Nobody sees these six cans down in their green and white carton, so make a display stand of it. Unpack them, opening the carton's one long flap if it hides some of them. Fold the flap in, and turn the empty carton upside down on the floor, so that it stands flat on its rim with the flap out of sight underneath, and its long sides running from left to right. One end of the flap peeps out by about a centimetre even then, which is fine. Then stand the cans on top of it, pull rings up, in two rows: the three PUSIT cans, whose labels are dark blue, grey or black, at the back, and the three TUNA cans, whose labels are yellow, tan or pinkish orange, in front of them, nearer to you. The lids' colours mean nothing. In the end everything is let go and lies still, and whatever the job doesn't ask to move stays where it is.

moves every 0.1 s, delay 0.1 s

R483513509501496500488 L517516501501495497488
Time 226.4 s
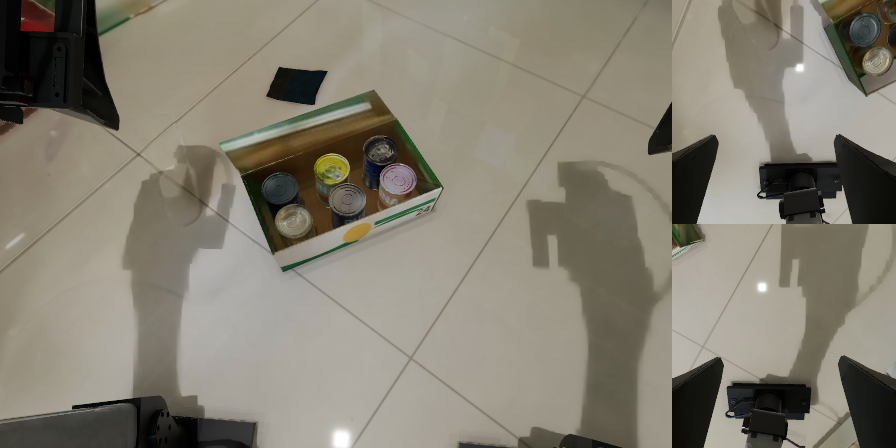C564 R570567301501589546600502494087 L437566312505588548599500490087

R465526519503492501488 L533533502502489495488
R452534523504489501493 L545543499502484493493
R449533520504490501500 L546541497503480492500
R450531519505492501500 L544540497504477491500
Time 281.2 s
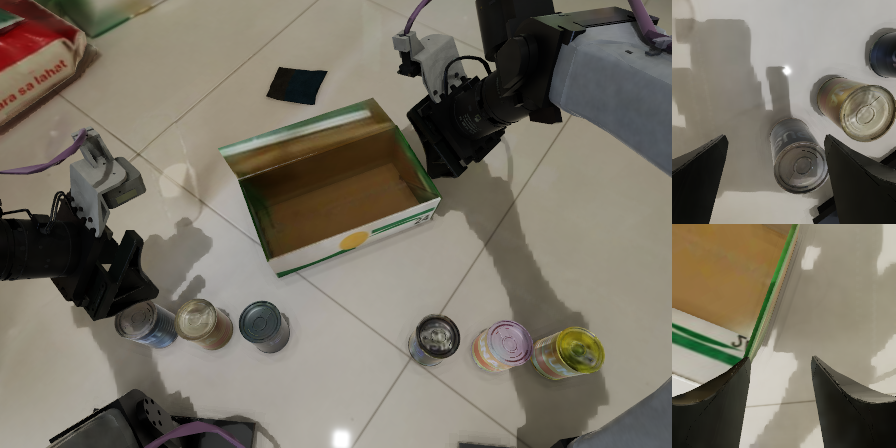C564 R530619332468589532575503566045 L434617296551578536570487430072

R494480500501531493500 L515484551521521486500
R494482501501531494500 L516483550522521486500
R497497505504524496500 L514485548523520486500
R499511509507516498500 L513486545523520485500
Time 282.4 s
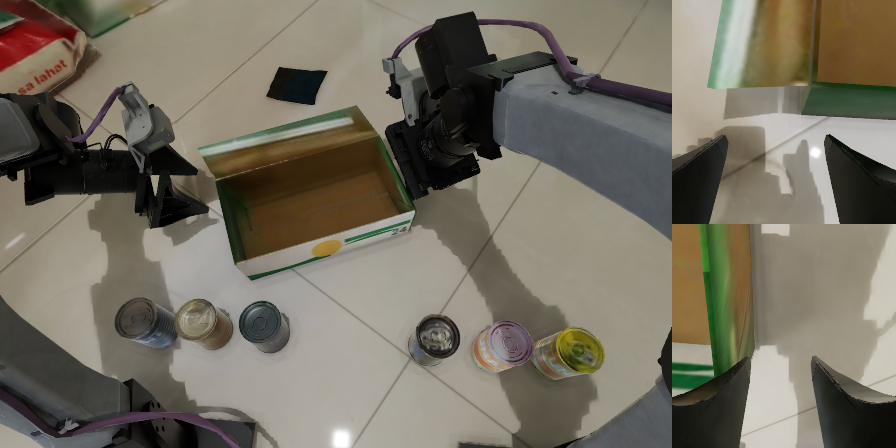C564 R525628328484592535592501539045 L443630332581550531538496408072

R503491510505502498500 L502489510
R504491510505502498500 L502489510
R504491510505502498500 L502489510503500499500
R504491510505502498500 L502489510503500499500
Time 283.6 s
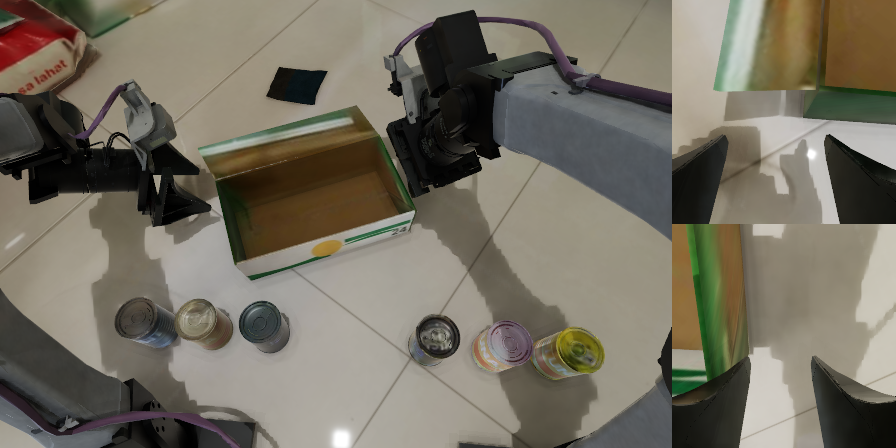C564 R526628329486592537592499538045 L443629332581549532539495408072

R500492504 L501489511504501500500
R500492504 L501489511504501500500
R500492504 L501489511504501500500
R500492504 L501489511504501500500
R500493504 L501492508
R499493504 L502495504
R499493504 L501498501
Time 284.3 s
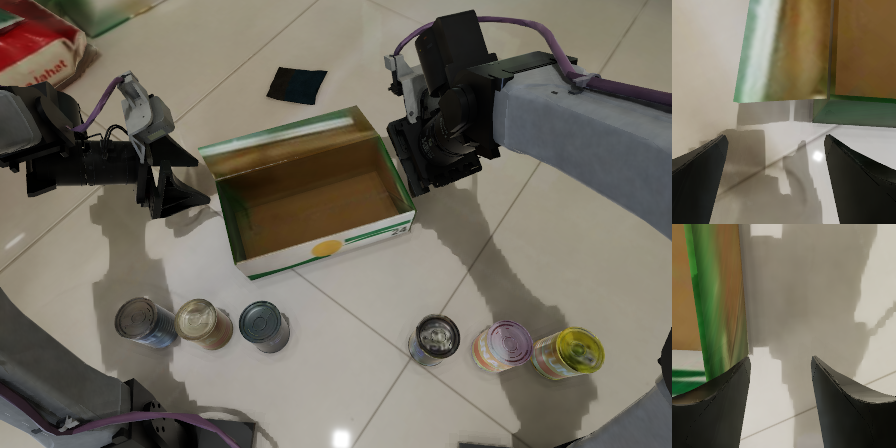C564 R526628329486592537593498538045 L443627334581548533538498408072

R499493504 L501498501
R499493503 L500498501
R500494503
R500494502
R500494502
R500494503
R500494502
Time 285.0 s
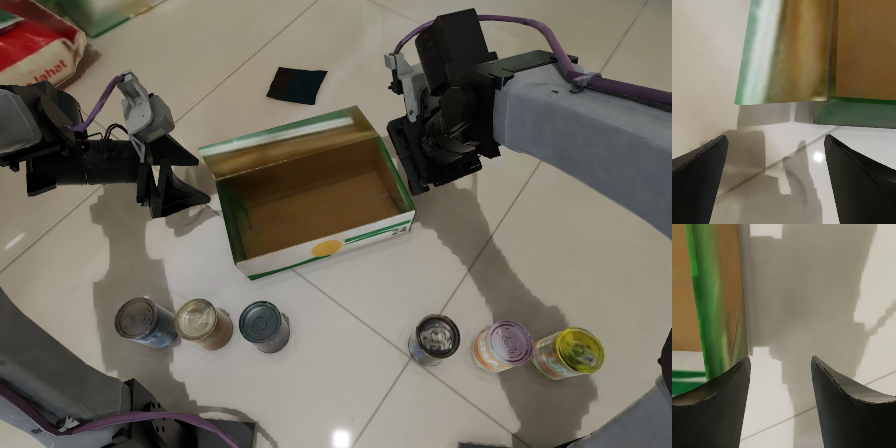C564 R526628330486592538593498538045 L443627334581548533538498408072

R499494503
R499494502
R500494502
R500494502
R500494502
R500483503502500500509 L501500500500500500460
R501471503502500500509 L501500500500500500460
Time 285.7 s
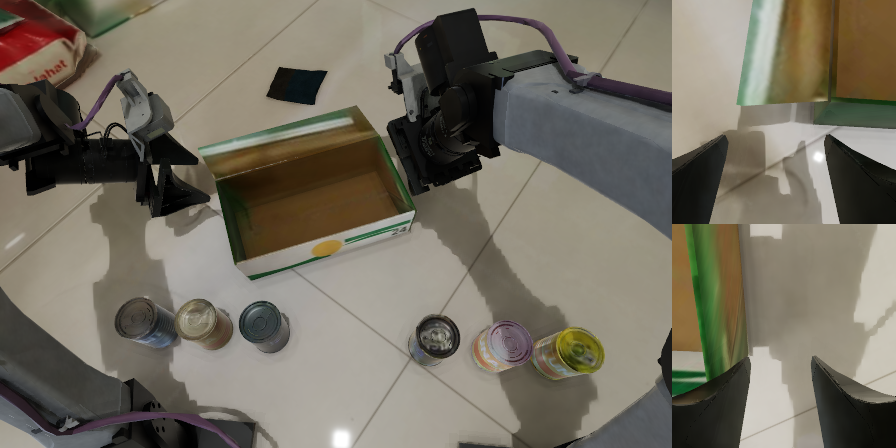C564 R526627329487592537593498538049 L443627334581548533538498408056

R501462504503500500505 L500500500500500500460
R501459505503500501500 L500500500500499500467
R495465501502501501500 L500500500500499500475
R489472496502503501500 L500500499499499500495
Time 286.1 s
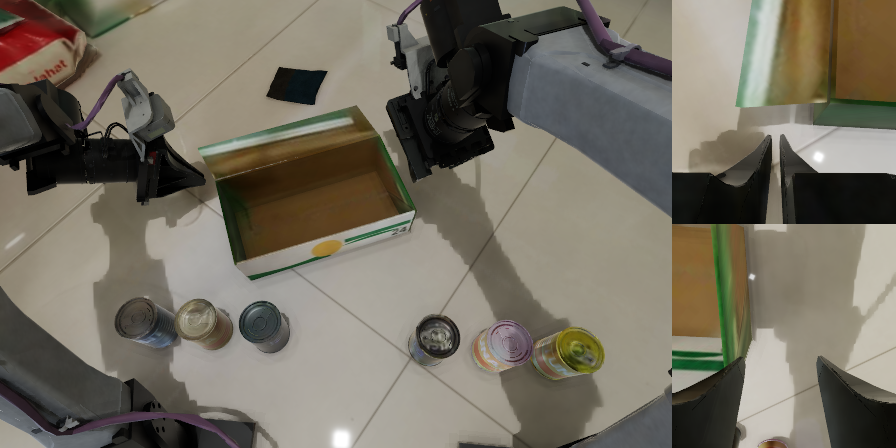C564 R526615330487591539593498537054 L444627334581548533538498408000

R481486490501505500500
R474495485501507500500
R479510487500507500500
R488522489499507500500
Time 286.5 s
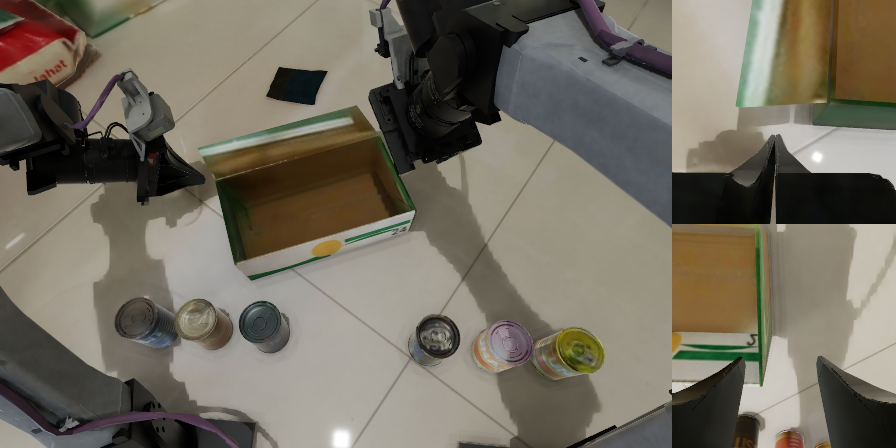C564 R518611328487590541594498535054 L444627334581548533538498408000

R499535491498505499500
R504543490496504498500
R505544488495502497500
R506545485493501496500
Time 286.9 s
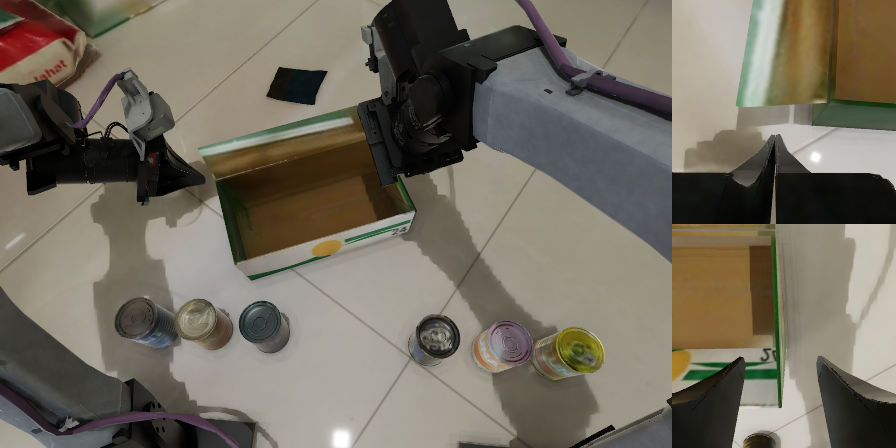C564 R516619328488589544595498530054 L444627334581548533539497408000

R505533487493500497500
R503521491495500498500
R502516494496500498500
R502516493496500498500
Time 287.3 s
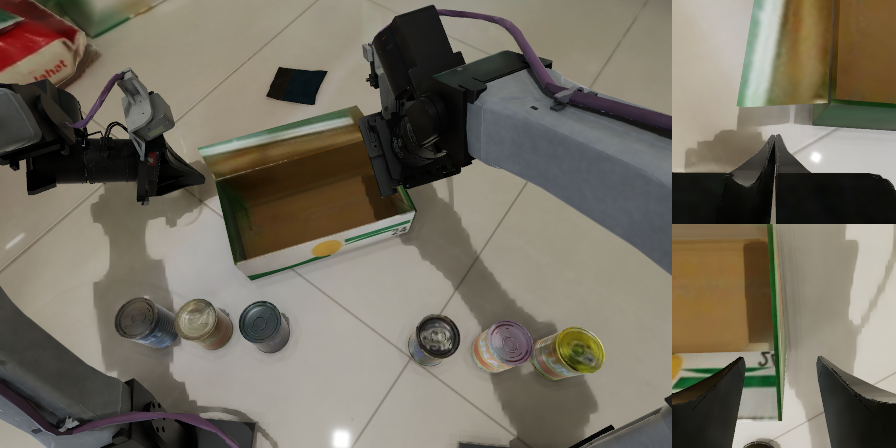C564 R517622327488589544595498530054 L444627334581548533539497408000

R502516493496500498500
R502516493496500498500
R502516493496500498500
R502516493496500498500
R502516493496500498500
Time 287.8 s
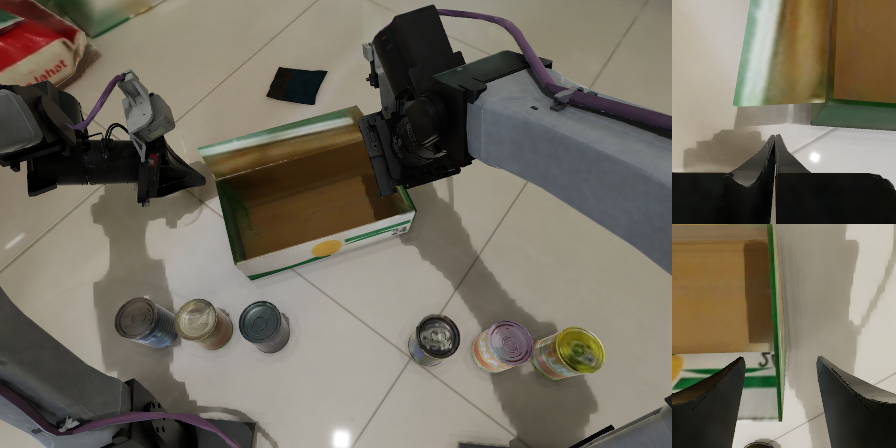C564 R517622327488589544595498530054 L444627334581548533539497408000

R503516493496500498500
R503513494496500498500
R502508497
R501504498
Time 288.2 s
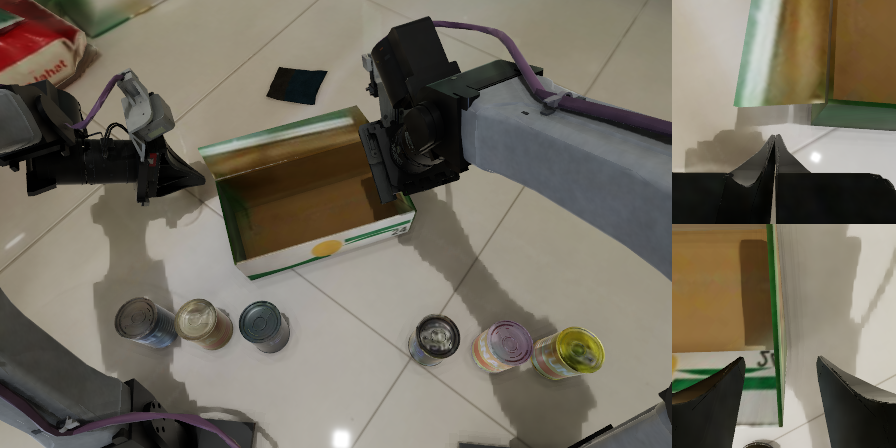C564 R517625326489590541595498530054 L444627334581548533539497408000

R501504498
R501504498
R501504498
R501504498
R501504498
R501504498
R501503498
R501502499
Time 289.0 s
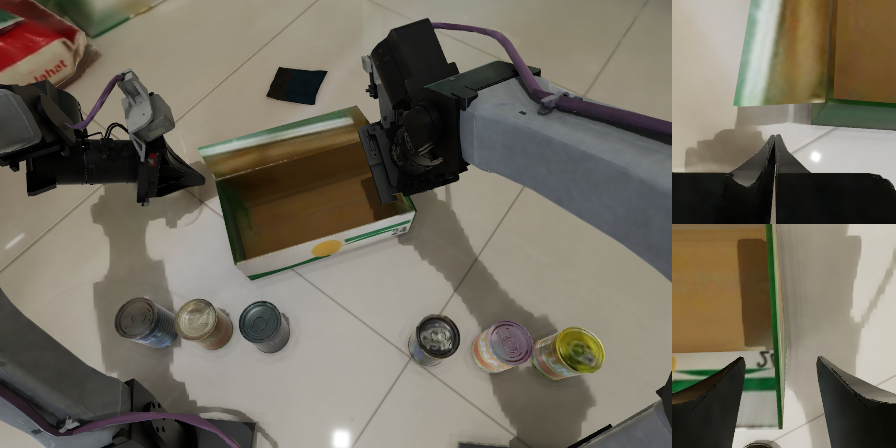C564 R517626326490591541595497530054 L444627334581548533539497408000

hold
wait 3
R500501499500500500460
R500501499500500500460
R500500499500500500464
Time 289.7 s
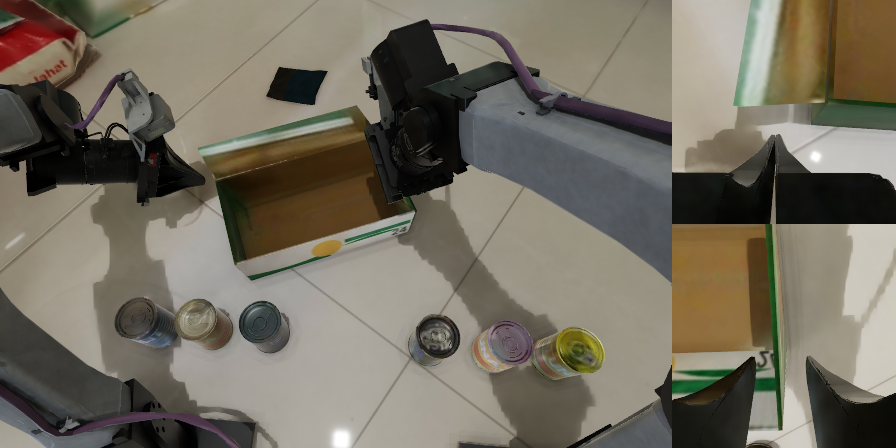C564 R517626325490591540595497530015 L444627334581548533539497408000

R500499500500500500486
hold
hold
hold
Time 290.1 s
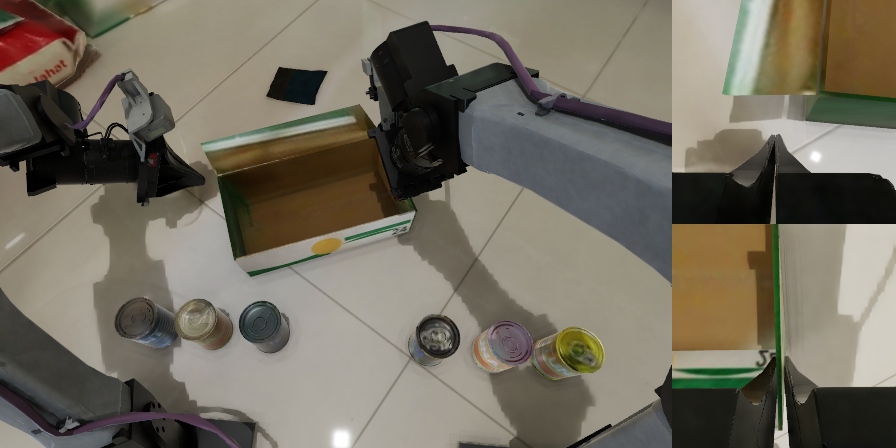C564 R517626325490591541595497530005 L444627334581548533539497408000

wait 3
L508503507500503500500
L516507514500505500500
L521504519500507500500
L520503522499506499500
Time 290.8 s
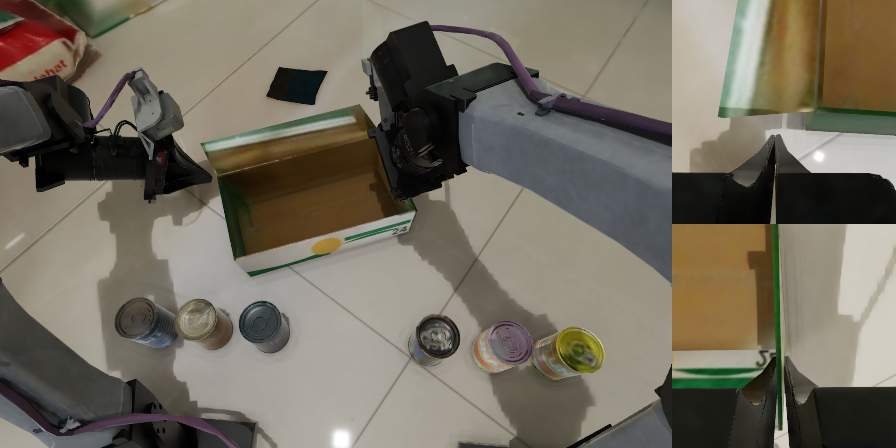C564 R517626325490591541595497530005 L448626336583548529534500406000

L511493514498503499500
L505484506497501499500
L505476499
L506471495
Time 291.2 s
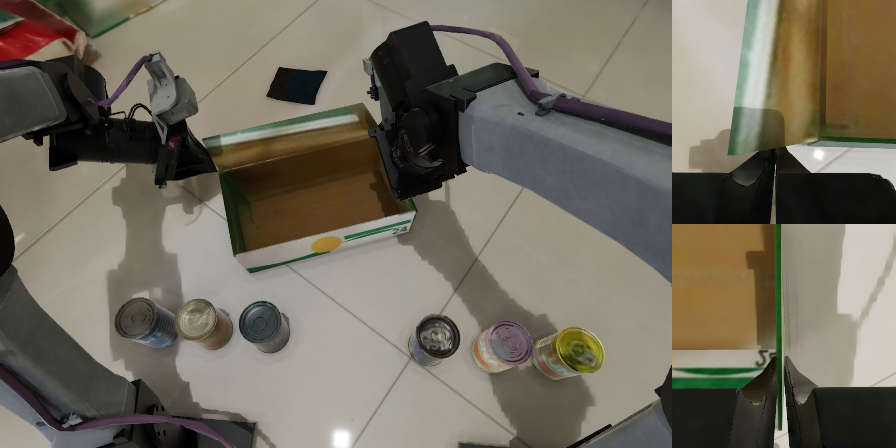C564 R518626325491591541596496529005 L451624338583549526531497405000

L508468488
L510468483
R498499500 L513475476500501500500
R497499500 L516481472498501500500
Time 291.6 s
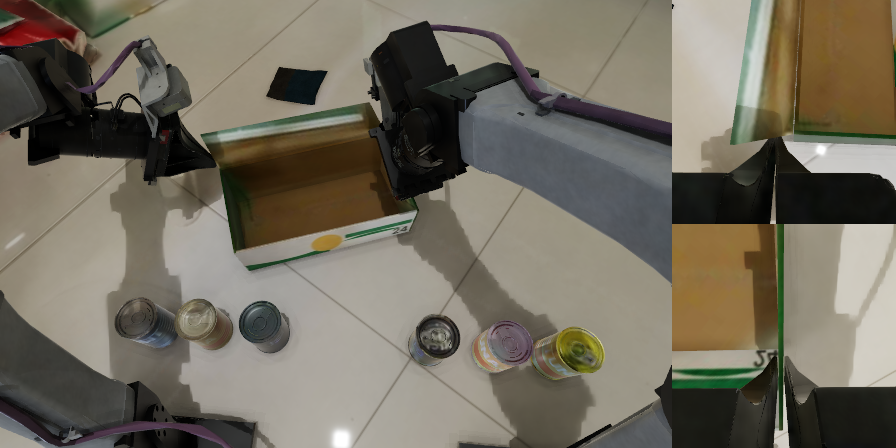C564 R518626325492591541596496528005 L451616333581552528532501405000

R497499500 L517492471497501502500
R497500500 L515504471495500504500
R498499500 L508519475494499505500
R498499500 L504528481495498505500
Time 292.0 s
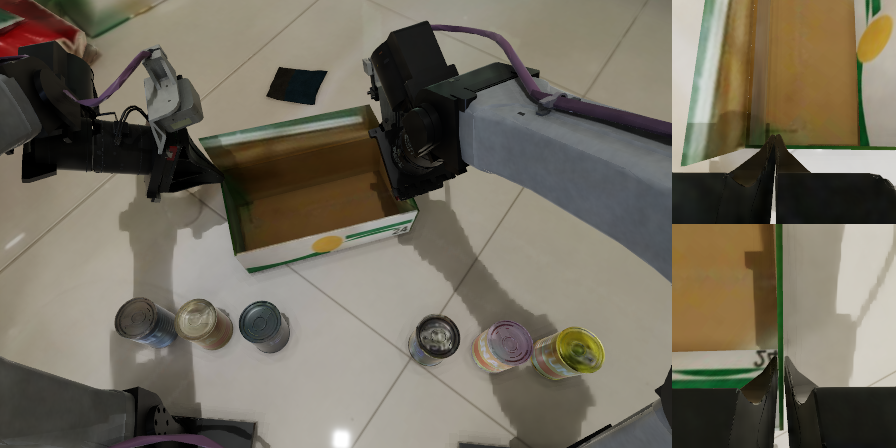C564 R518626325491591541595496529005 L457614324580555525530501404000

L501522488495498504500
L500513492495499502500
R501499501 L494488499497499502500
R504498500501502501497 L489469503499500502500
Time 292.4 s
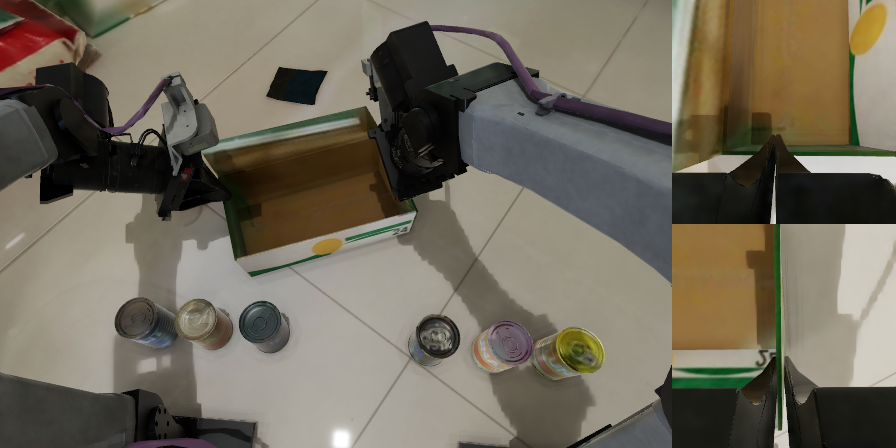C564 R518626325491591540595497530005 L458618320579557524530498405000

R510498498501506500497 L488469511510503503500
R515498496501509500497 L490476520523507504500
R522499493501512500497 L493488515525509504500
R529499491501516500497 L495493513525511504500
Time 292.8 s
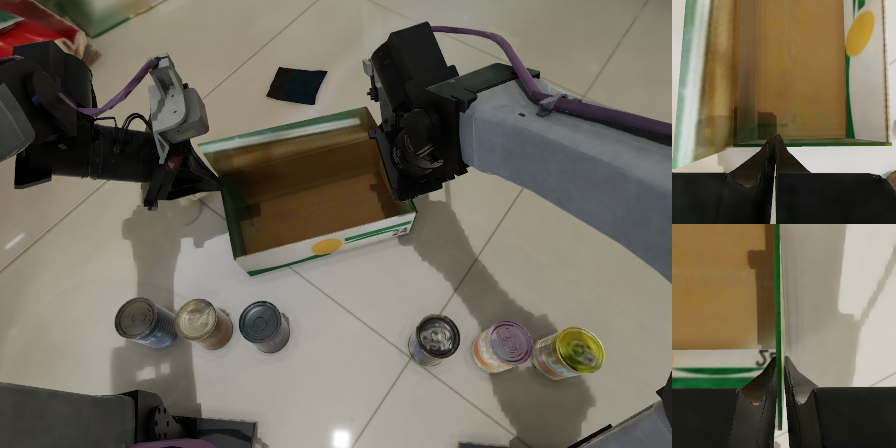C564 R518626324491591540596498527005 L457610323578557527525511404000

R535499491501518499497 L497497510524511503500
R537499491501519499497 L498499511524511502500
R537499491501520497497 L498499511524511502500
R537498492501520497497 L499498510524512501500
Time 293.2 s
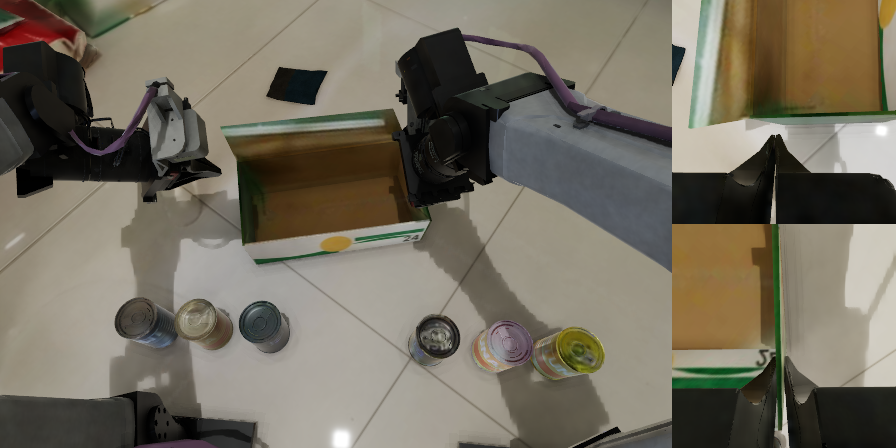C564 R525626321494591540599501513005 L456610326578554532513536407000

R534498492502518496497 L499498510525512501500
R533498492502517496497 L499498511526512502500
R528498492502514496497 L499498509520509500500
R524498492502511496497 L499497508514506498500
